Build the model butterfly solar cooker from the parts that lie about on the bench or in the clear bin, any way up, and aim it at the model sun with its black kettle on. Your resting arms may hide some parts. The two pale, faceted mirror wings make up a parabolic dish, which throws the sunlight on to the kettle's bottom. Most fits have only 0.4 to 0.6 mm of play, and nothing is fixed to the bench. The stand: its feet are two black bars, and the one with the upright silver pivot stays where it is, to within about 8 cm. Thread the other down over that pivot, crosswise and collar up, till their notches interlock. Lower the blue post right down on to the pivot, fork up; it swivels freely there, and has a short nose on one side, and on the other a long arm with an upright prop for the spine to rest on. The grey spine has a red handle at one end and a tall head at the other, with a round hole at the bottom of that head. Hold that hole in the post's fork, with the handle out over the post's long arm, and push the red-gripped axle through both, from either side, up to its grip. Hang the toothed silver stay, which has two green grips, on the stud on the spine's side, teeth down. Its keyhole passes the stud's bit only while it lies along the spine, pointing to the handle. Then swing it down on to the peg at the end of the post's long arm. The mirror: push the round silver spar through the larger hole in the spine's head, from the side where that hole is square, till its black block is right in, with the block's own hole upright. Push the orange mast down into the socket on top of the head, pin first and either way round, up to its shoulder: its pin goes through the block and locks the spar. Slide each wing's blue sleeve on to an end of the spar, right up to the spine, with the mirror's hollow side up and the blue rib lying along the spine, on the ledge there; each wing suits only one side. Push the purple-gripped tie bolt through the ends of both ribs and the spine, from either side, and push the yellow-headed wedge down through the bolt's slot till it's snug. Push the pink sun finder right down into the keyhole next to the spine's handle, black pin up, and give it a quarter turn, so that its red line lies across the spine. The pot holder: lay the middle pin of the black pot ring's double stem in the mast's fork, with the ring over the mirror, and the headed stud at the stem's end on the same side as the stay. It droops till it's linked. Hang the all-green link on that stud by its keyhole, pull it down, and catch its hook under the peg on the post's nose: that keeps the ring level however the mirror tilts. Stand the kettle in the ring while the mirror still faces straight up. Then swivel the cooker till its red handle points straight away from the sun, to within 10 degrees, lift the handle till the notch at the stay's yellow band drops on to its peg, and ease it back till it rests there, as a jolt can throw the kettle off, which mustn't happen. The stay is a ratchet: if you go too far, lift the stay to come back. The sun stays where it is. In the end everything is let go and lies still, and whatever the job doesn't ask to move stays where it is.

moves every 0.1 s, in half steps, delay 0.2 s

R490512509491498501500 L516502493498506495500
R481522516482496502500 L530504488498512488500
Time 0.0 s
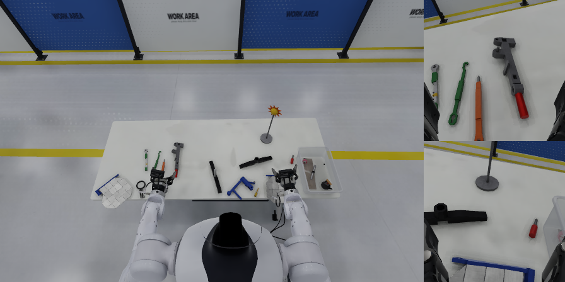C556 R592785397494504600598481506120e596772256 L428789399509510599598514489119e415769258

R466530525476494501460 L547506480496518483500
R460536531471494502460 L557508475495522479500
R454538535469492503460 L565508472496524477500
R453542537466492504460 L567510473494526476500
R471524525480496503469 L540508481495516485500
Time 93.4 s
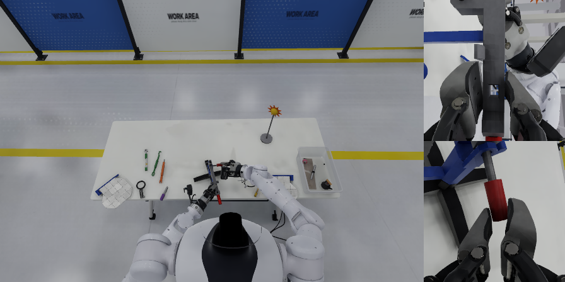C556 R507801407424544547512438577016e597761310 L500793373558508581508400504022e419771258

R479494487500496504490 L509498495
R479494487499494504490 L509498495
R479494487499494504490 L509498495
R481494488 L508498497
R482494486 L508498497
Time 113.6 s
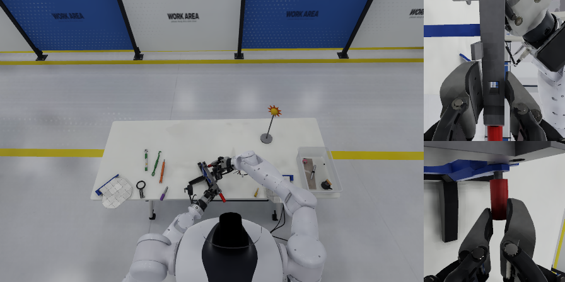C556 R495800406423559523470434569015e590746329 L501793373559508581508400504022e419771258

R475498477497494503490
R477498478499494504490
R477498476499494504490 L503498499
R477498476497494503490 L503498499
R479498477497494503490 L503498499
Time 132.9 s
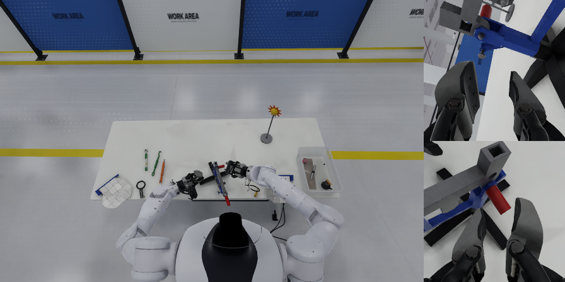C556 R512790397422544545535472589028e613749310 L480801393587500549520591464031e408764293

R497512490470520516500 L441470509474472494500
R497512490469518518500 L441474509474472494500
R497512490469518518500 L441474507474474494500
R501516492469518518500 L442478509474474494500
R499516491469516518500 L442480509474472494500
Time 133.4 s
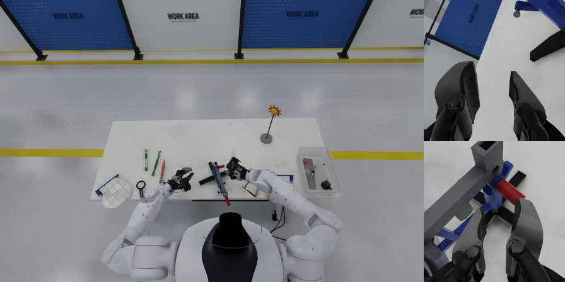C556 R512792395424544547554503584028e612753307 L465793397572509569538578450031e399759282

R498516493469514518500 L442484509474472494500
R500518494469514518500e484524485 L443486508474474494500e478478479
R502520494469514518500e485524483 L444490510474472494500e483482484
R502520494466514521500 L444492510474472494500
R504520495467514519500 L444494510474474494500
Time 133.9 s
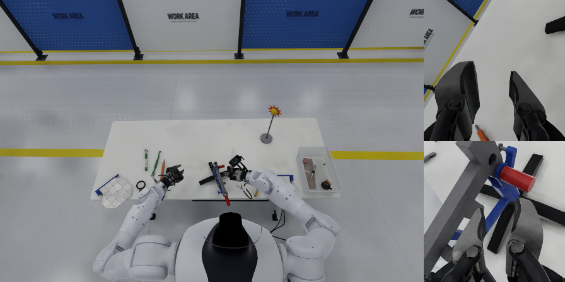C556 R511795393423545545561534571028e610757304 L450790400554522581557562446031e394755275

R504522495468512520500 L442496511474474494500
R501524492468510522500 L444498512474472494500
R502526494468510522500 L446502511474472494500
R502524494468510522500 L445504513475474492500
R502524494470508522500 L445504515475472492500
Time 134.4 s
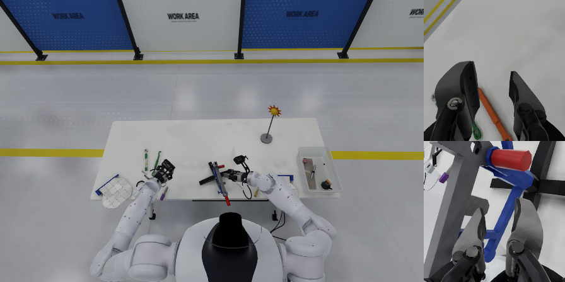C556 R511800391418542539558564550028e606761302 L436790403534540585574544449031e393754274

R502526494469508524500 L442508516475472492500
R504528495469508524500 L442512516475472492500
R505530493471508525500 L440516515474472494500
R503528493471506525500 L442518516474472494500
R503532493470506527500 L442522516475470492500
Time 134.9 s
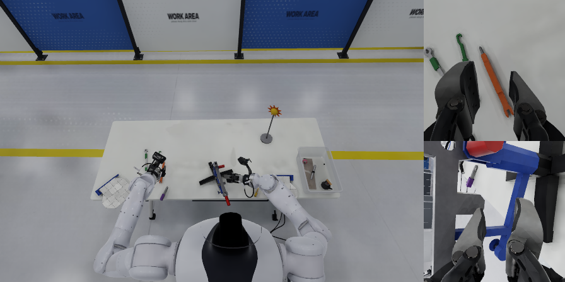C556 R511804389412534534543586526028e602764301 L422794405517559579588527461031e395756279

R504530495472508528500 L442526516475470492500
R505534493472508528500 L444530516473472492500
R503532493474506528500 L442530516473472492500
R504532495476506527500 L442534516475470492500
R504532495477506525500 L443538514475470492500
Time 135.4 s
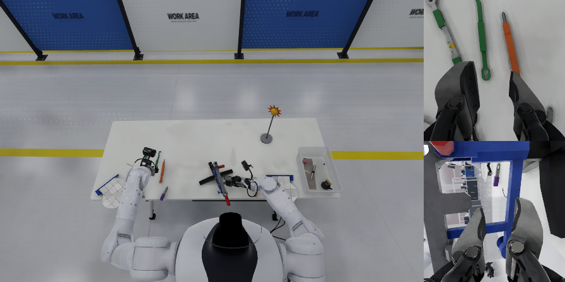C556 R511810387407519531520598501028e596768300 L407802408503576565597513480031e398757289

R503524497484504517500 L447540513475474492500
R504516500492504510500 L454536514477476493500
R503508503495502507500 L464526509483482495500
R501504503 L474522507486486497500
L474520505488488497500
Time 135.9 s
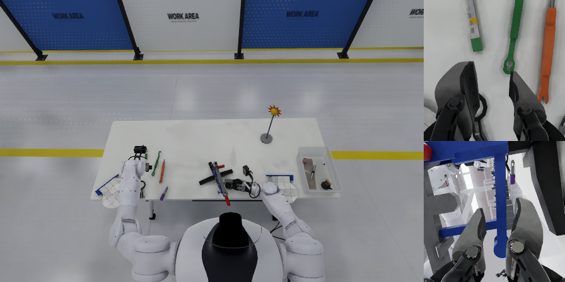C556 R512815386406507532503599487028e589770302 L394811411495588548600505501031e403755303

L479518505491490496500
L483512504493492497500
L487510501492494499500
L491508501494496500500
L491508501496496499500
